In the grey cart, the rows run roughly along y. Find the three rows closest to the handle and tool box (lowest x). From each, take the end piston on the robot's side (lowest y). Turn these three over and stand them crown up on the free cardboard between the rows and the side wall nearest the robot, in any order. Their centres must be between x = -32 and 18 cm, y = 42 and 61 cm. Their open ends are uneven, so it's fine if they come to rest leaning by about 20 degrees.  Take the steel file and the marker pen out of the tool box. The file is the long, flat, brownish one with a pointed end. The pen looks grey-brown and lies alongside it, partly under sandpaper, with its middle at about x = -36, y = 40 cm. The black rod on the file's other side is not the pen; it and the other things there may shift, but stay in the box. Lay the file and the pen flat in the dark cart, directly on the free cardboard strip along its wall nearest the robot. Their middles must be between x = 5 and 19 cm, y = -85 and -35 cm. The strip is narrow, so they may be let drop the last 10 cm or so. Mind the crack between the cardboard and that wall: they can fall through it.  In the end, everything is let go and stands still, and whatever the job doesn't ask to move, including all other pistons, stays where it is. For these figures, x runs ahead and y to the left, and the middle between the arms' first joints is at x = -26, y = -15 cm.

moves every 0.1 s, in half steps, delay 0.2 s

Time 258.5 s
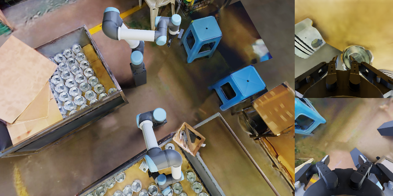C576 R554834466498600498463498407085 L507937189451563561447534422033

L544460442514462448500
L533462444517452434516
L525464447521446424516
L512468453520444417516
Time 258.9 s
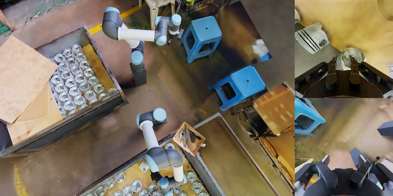C576 R554834466498600498463498407085 L513933183454566559459543420033

L501472460517444414516
L485478468514446411500
L473482475510448409500
L457488483506450408519
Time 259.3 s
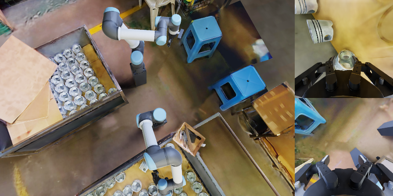C576 R554834466498600498463498407085 L515930177465575556494558419049

L445492491502454406518
L432496499501456404518
L423500504498458402517
L415502509496460402521
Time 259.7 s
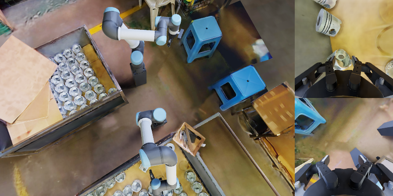C576 R554834466498600498463498407085 L510929175487583554538554425063

L409504512496462402518
L407506513495464403518
L406508515496466406517
L419508513495470419500
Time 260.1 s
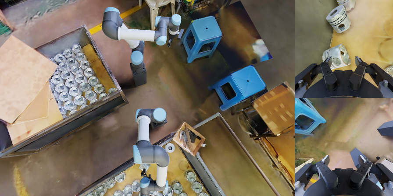C576 R554834466498600498463498407085 L501929176510584554564536432074

L431506512495476431500
L453504510497484452500
L472504506497490469500
L483502504498494482500
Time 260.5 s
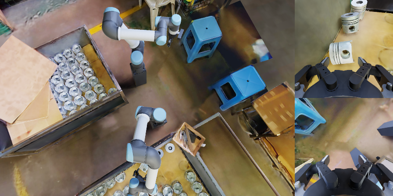C576 R554834466498600498463498407085 L491930177532577555581509441084

L493502502499496491500
L497502501
hold
hold
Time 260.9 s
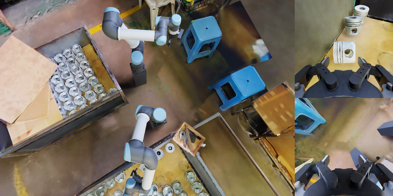C576 R554834466498600498463498407085 L488930178537574556583500444084

hold
hold
hold
hold
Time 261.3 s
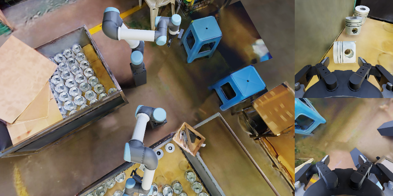C576 R554834466498600498463498407085 L488930178538574556583500445084

L508510507499498502500
L516520513499494502500
L520528521499494502500
L523534524502494501500
L521536528
L521538530
L521536530
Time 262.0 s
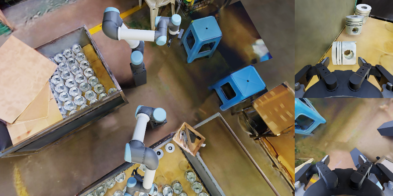C576 R554834466498600498463498407085 L490933180536574556584500446084

L519536529
L515528523
L511518515
L507510509500500500475
